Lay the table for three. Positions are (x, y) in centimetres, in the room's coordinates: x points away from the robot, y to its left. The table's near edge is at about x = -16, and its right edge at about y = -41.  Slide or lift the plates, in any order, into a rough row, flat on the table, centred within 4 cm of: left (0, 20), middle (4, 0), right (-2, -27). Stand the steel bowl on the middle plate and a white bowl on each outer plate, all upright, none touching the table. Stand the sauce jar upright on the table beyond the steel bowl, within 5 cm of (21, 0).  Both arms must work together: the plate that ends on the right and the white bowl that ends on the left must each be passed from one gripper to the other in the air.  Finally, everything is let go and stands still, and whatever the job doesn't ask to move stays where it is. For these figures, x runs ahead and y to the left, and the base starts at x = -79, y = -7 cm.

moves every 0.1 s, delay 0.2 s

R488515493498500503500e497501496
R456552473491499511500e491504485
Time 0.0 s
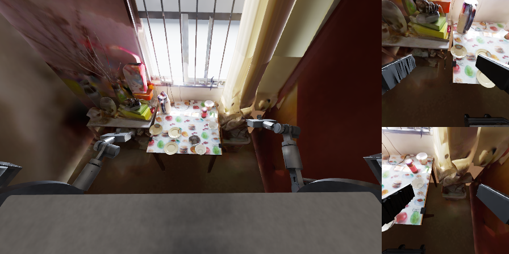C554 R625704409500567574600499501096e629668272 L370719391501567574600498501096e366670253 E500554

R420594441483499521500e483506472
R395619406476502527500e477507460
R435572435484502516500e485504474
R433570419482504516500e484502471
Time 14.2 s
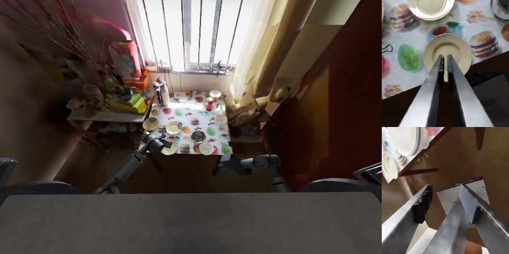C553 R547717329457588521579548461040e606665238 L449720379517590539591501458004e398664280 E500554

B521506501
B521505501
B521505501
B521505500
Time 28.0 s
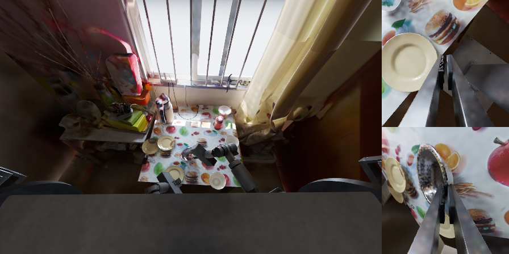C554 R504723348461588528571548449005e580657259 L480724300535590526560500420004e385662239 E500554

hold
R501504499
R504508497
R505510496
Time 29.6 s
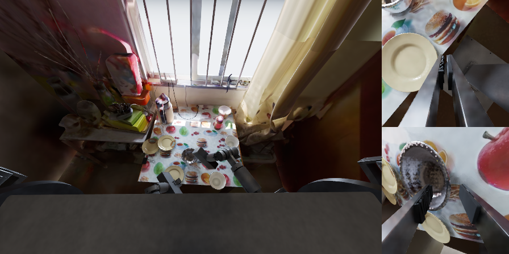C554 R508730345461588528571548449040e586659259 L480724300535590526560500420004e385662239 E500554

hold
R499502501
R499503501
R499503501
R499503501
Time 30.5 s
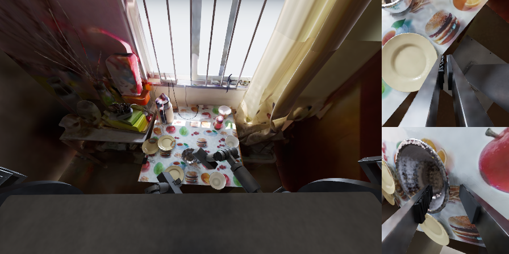C554 R507732346460588528571548449040e586659260 L480724300535590526560500420004e385662239 E500554

R499502501
R500502501
R500502501
R499502500
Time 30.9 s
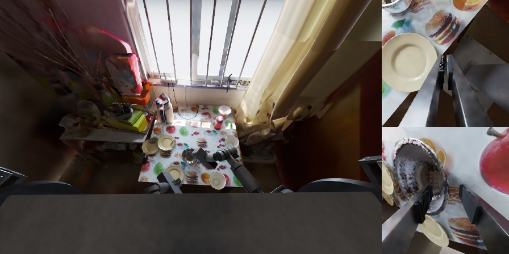C554 R507733346461588528572548449040e587660261 L480724300535590526560500420004e385662239 E500554

R499502500
R500502501
R500502501
R499502501
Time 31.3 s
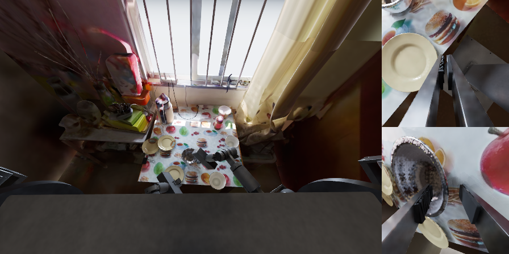C554 R507734346461588528571548449040e587660261 L480724300535590526560500420004e385662239 E500554

hold
hold
hold
hold
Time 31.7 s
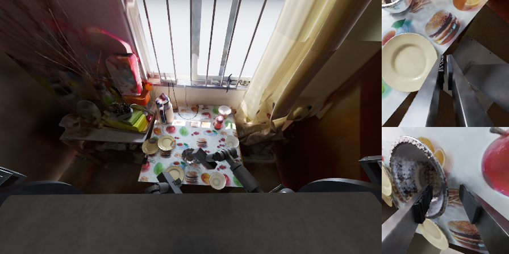C554 R507735347461588528571548449040e587660262 L480724300535590526560500420004e385662239 E500554

hold
R499500501500500500490
R498500503500500500490
R499500502500500500467
R500500500500501500470
R500500500500500500493
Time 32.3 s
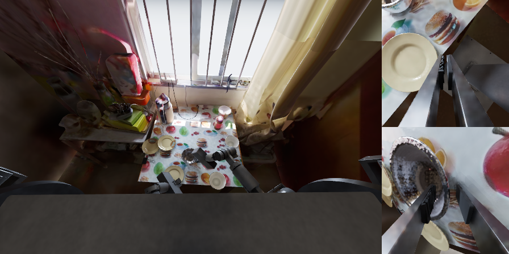C554 R506735348461588528572548449007e586660262 L480724300535590526560500420004e385662239 E500554

R500500500500500500494
R500500500500500500494
hold
R500495500
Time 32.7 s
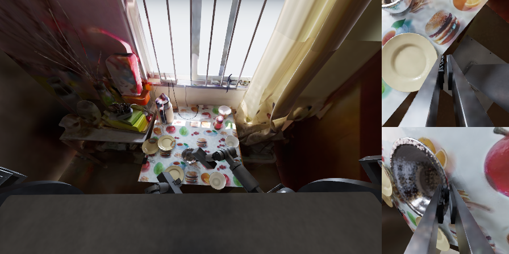C554 R506735348461588528571548449007e586659262 L480724300535590526560500420004e385662239 E500554

R500490500
R503478503
R506468506
R507479508
R507492508
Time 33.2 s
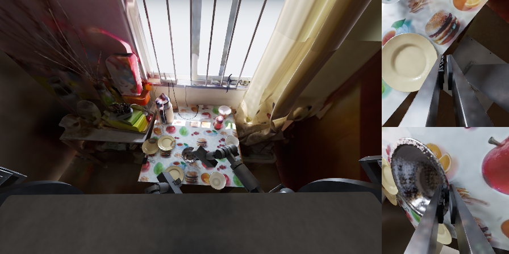C554 R508726349461588527572548449007e586659262 L480724300535590526560500420004e385662239 E500554

R507497507
R507497507
R506497506
R505497505
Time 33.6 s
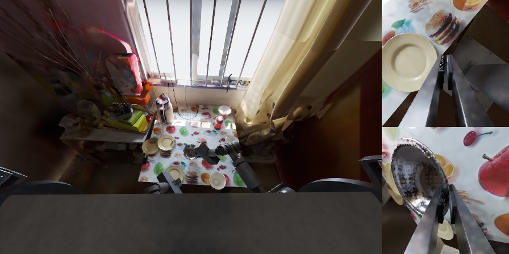C554 R510724351461588528571548449007e587660264 L480724300535590526560500420004e385662239 E500554

R504498504
R504499504
R504498504
R504498504
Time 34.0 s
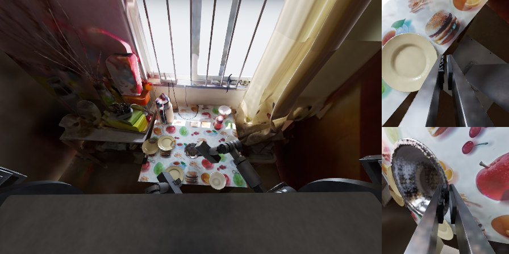C554 R512723353461588528571548449007e588660265 L480724300535590526560500420004e385662239 E500554

R504498504
R503499503
R502499503
R502499502
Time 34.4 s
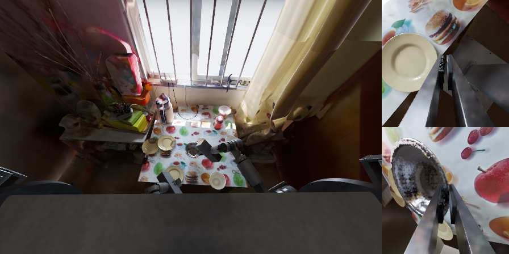C554 R514722355461588528571548449007e589660266 L480724300535590526560500420004e385662239 E500554

R503499502
R503499502
R502499502
R501499502
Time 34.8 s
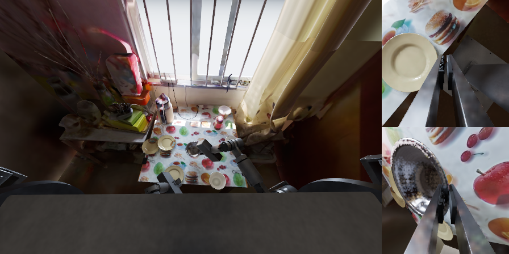C554 R515722355461588528571548449007e589660266 L480724300535590526560500420004e385662239 E500554

R502499502
R502499502
R502499502
R502499502
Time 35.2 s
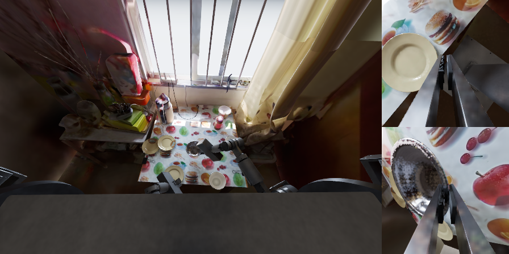C554 R515722356461588528571548449007e589660267 L480724300535590526560500420004e385662239 E500554

R502499501
R502499501
R502499502
R501499502
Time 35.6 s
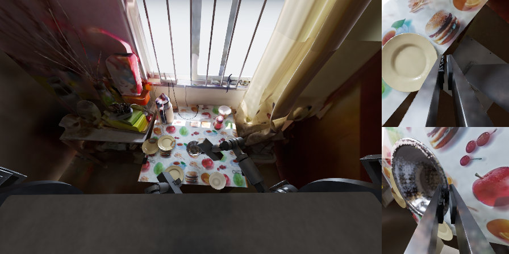C554 R516721357461588528571548449007e590660267 L480724300535590526560500420004e385662239 E500554

hold
hold
hold
hold
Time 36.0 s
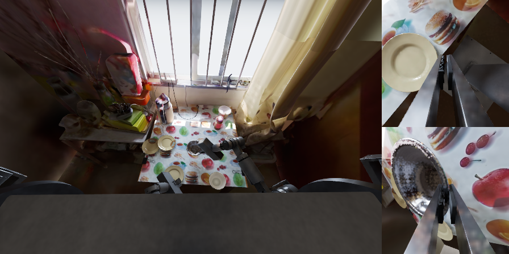C554 R516721357461588528571548449007e590660268 L480724300535590526560500420004e385662239 E500554

L500500500500500500540
L500500500500500500540
L500500500500500500540
L500500500500500500525
L500500500500500500508
